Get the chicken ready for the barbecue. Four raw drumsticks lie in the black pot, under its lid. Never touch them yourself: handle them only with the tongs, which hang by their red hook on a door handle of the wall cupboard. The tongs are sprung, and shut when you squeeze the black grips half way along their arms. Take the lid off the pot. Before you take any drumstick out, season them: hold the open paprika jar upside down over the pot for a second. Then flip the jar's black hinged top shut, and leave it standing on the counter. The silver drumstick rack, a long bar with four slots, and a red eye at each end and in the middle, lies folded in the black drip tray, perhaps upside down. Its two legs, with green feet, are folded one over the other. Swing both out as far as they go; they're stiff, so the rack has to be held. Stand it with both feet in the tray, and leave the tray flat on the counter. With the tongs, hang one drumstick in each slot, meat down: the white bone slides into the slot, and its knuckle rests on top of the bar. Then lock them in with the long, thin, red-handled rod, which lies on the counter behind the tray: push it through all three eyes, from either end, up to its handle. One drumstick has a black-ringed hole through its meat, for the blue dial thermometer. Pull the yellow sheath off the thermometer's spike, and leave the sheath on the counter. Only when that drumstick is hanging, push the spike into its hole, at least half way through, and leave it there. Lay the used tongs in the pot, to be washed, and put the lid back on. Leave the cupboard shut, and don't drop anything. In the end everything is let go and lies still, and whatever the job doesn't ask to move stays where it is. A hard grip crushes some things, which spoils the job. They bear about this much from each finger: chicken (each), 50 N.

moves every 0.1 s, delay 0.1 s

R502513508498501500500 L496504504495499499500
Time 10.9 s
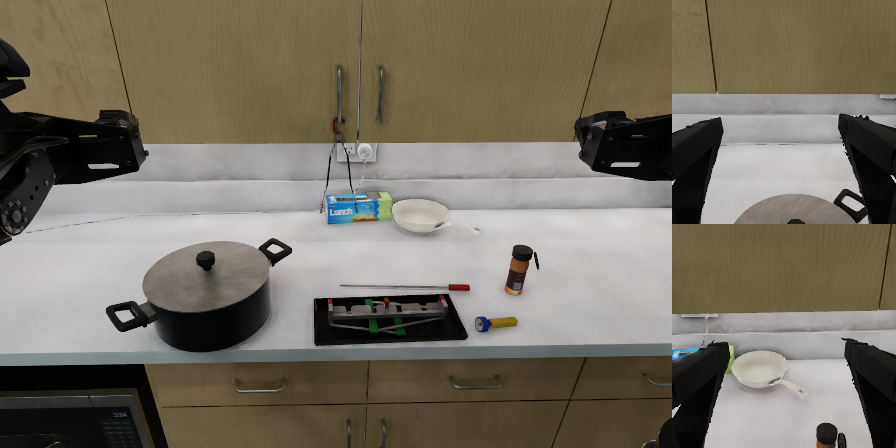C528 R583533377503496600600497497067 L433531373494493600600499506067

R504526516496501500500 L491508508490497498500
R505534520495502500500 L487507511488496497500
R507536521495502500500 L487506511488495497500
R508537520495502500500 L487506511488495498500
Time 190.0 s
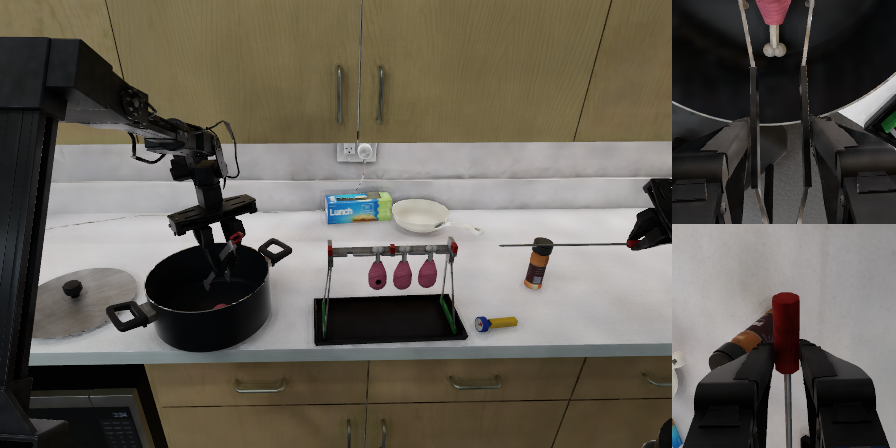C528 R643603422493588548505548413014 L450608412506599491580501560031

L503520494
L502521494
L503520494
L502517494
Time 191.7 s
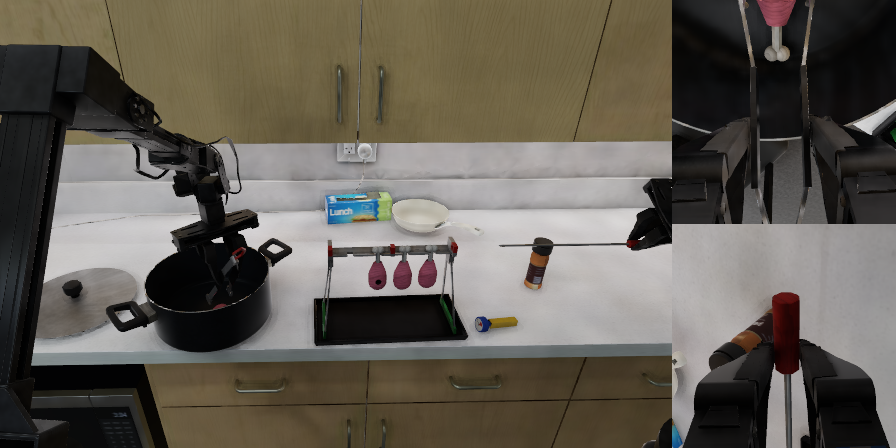C528 R643603422493588548505548413014 L451615411506599490579501561035

L499514499499501499496
L499515499499501499489
L499514500499501500492
L499513501
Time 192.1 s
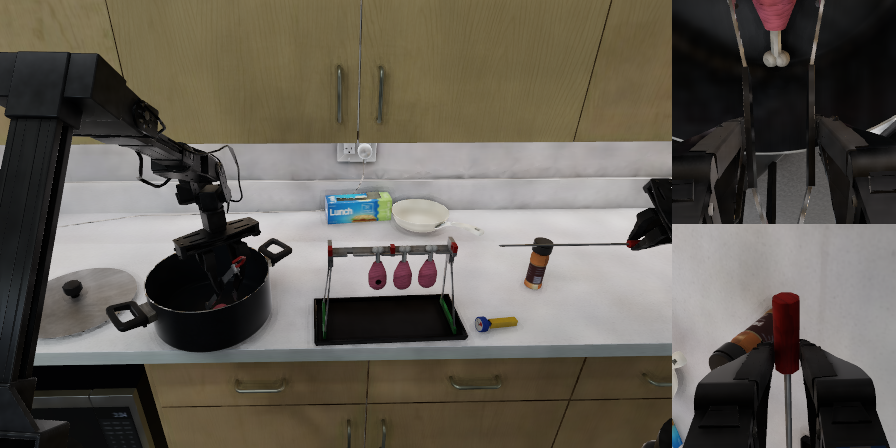C528 R643603422493588548505548413014 L451619410507599488581501559038

L498511501
L498505502
L499504502501499500507
L499505502
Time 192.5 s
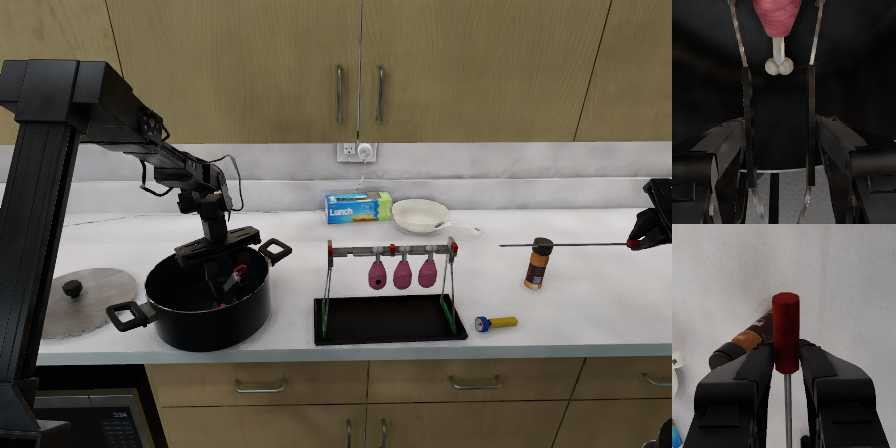C528 R643603422493588548505548413014 L451623410507599487581502559038

L499508501
L499508500
L498506500
L498503500
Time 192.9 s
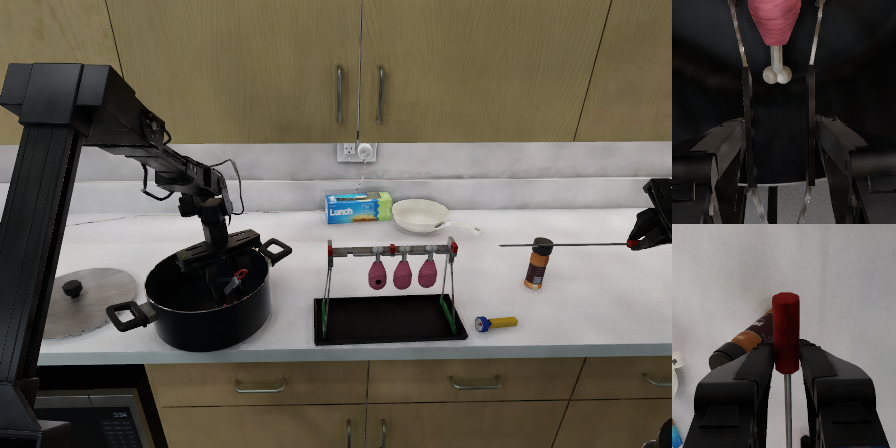C528 R643603422493588548505548413014 L451625410507599488581502559038

hold
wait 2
L499500500500500500490
hold
L499500501500500500465
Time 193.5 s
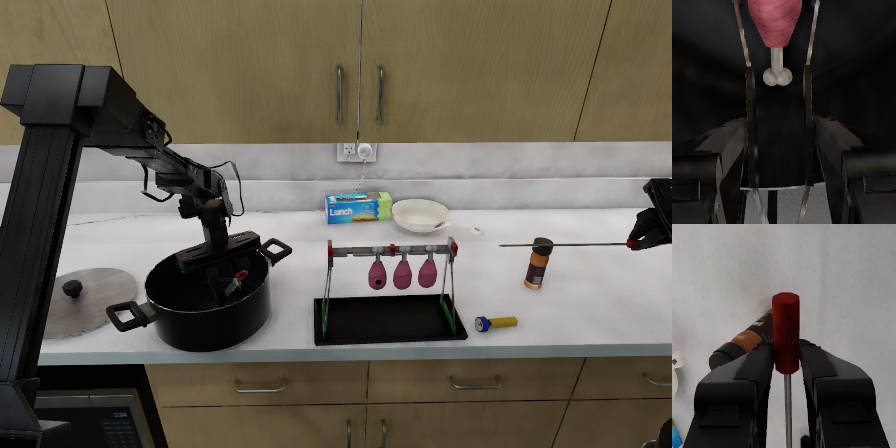C528 R643603422493588548505548413014 L451626410507599488581502559033

L499500500500500500469
L499500500500500500471
L499500500500500500471
L499500500500500500471
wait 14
L498477503
L496454505
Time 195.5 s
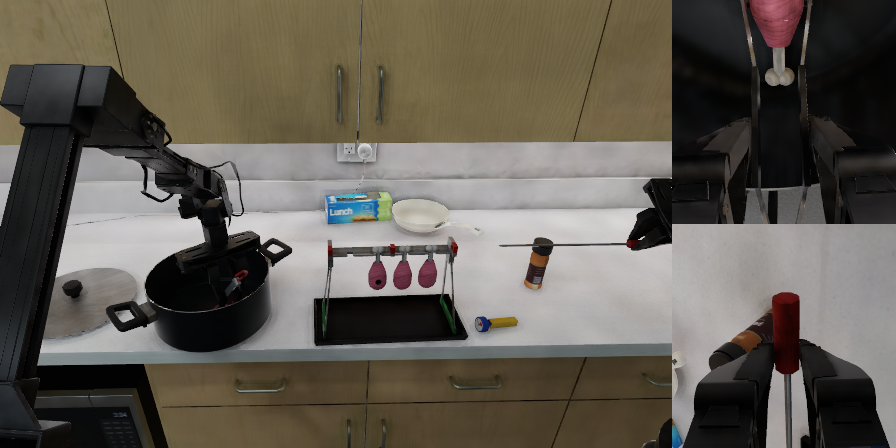C528 R643603422493588548505548413014 L451626410507599487581502559030

L495441509502502501490
L497439512505505503490
L498456508506511506490
L499469505506517509490
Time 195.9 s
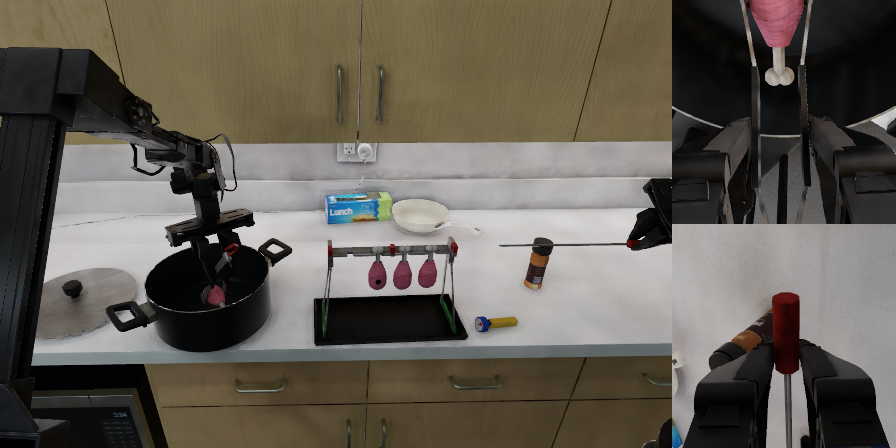C528 R643603422493588548505548413014 L448612410504599486582505557030

L502478502506520511490
L505481500505521512490
L506483498504521512490
L505484497504521512490
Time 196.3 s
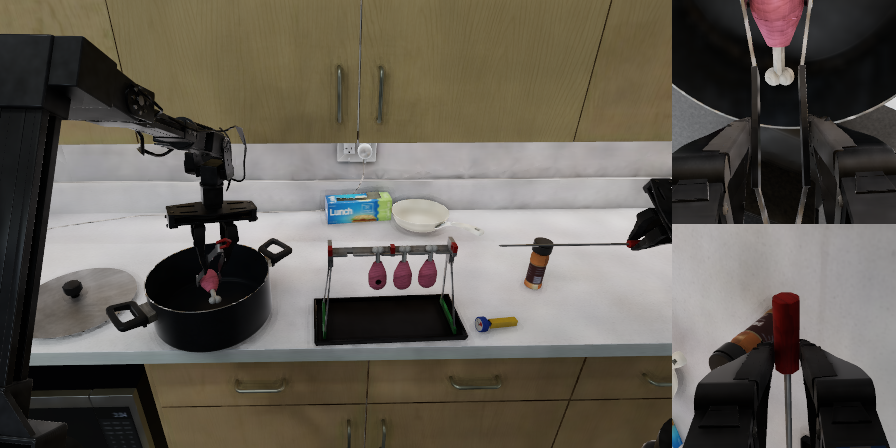C528 R643603422493588548505548413014 L446607410488599490591515538030

L506484496503521512490
L508483497503521512490
L509484496502521512490
L510483495502521511490
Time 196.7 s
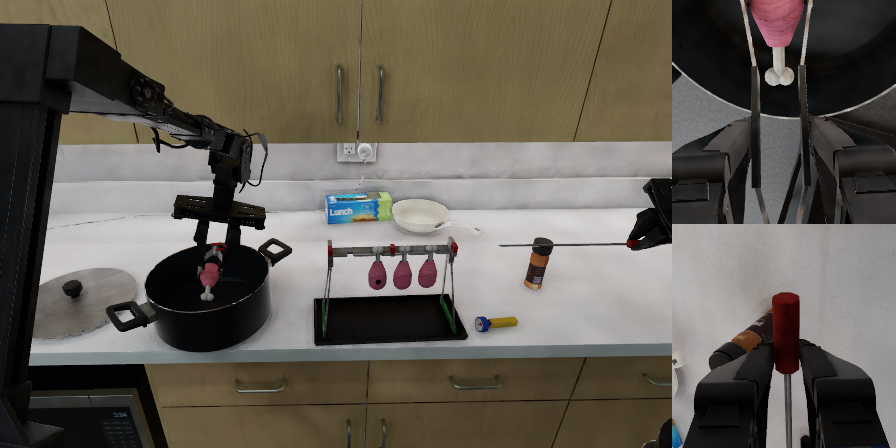C528 R643603422493588548505548413014 L446604407472596495595528515030

L511484495501521511490
L512485495501520512490
L513485494501520512490
L513485494500520512490
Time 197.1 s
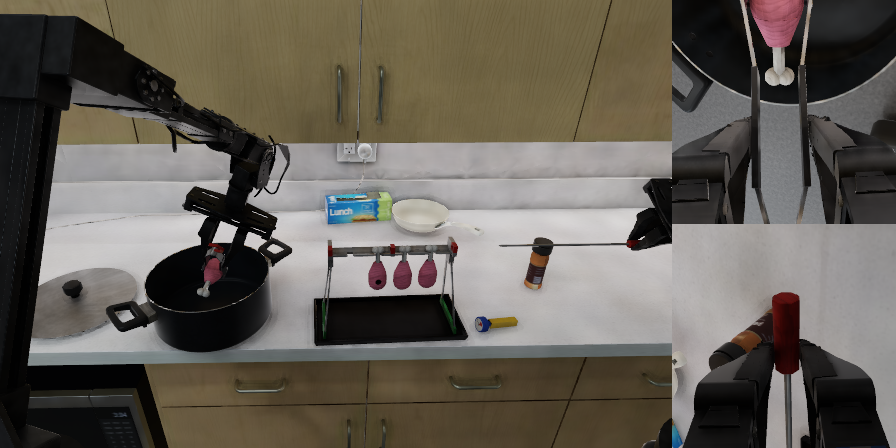C528 R643603422493588548505548413014 L448601405459591501591541492030

L514485494500521512490
L514486494500521512490
L515487493500520513490
L516486493500520512490
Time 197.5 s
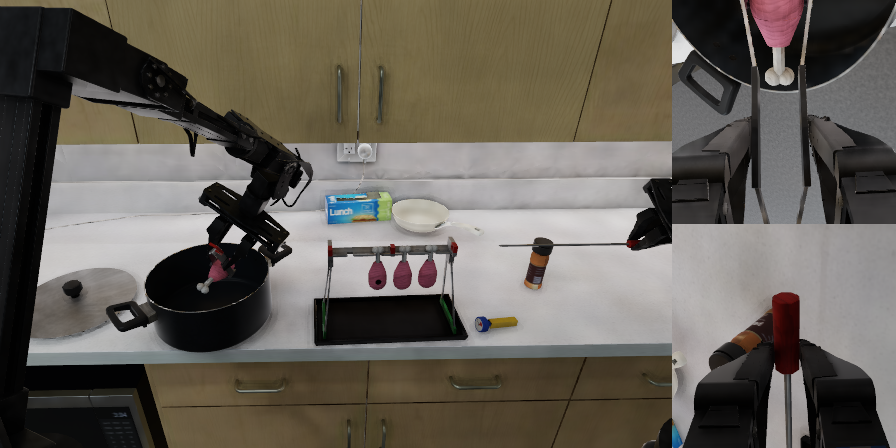C528 R643603422493588548505548413014 L451599402447584510579553470030

L517486493499520512490
L516487493499520513490
L516487493499520513490
L518487493500520513490
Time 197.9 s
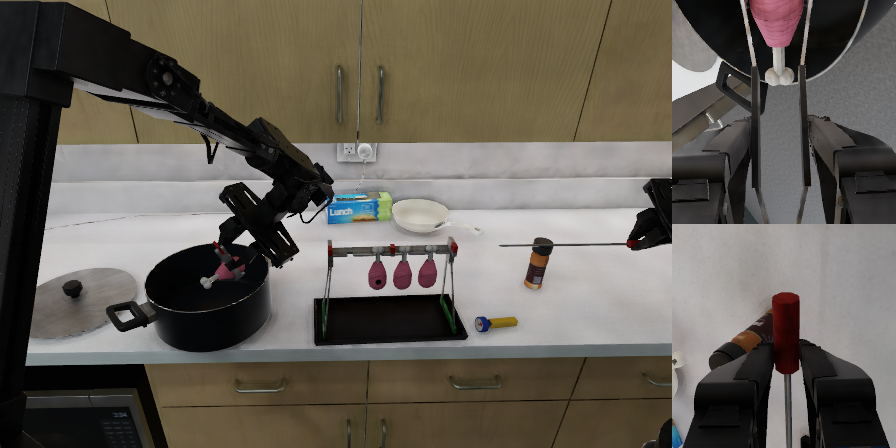C528 R643603422493588548505548413014 L454596399438576520561562451030

L519487493500520513490
L519488493500519513490
L519489493499519513490
L519489493499519513490
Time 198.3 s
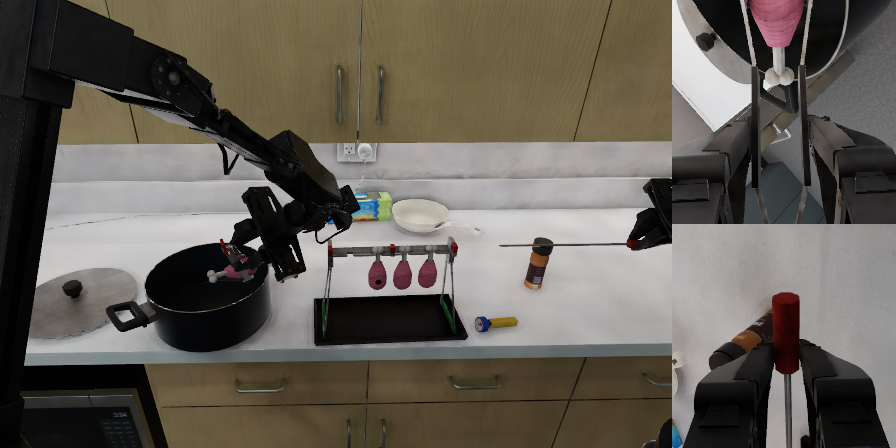C528 R643603422493588548505548413014 L459594397433567532537568437030

L520489494500520513490
L520489494500520513490
L521489493500519513490
L521490493500519514490
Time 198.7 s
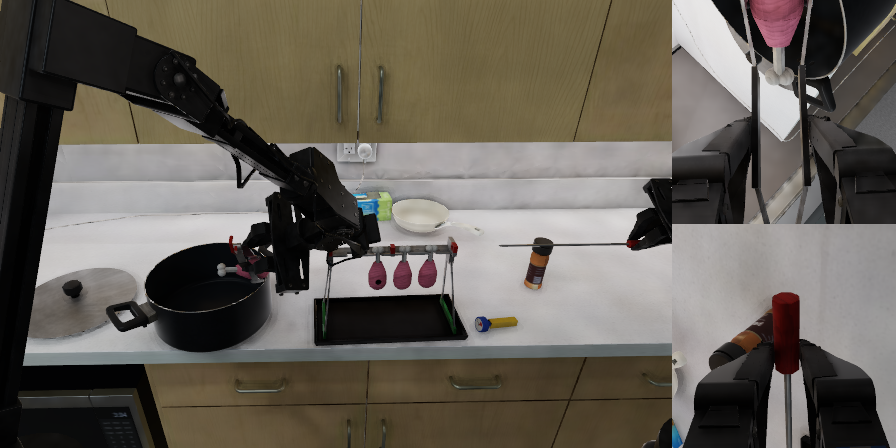C528 R643603422493588548505548413014 L464592394432557546511570429030

L522491493500519514490
L523491493500519514490
L524492493500519513490
L523493493501519514490
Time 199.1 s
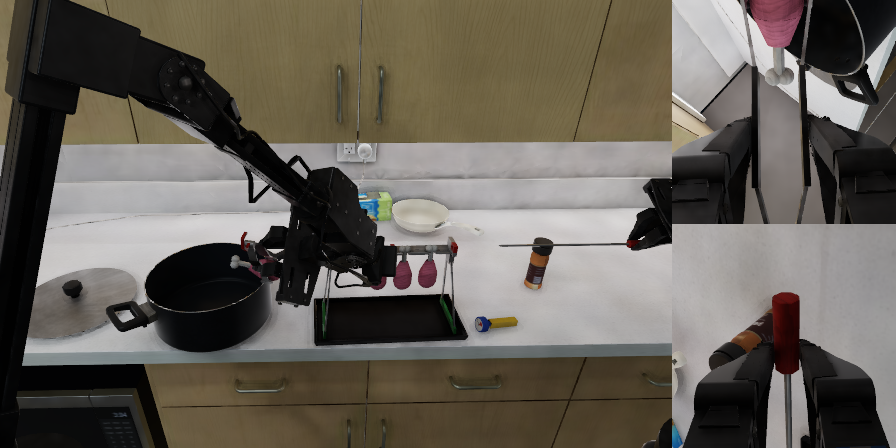C528 R643603422493588548505548413014 L470590393435547559484567428030

L524495493501519514490
L525496492500519515490
L525498492500519515490
L526499492500519515490
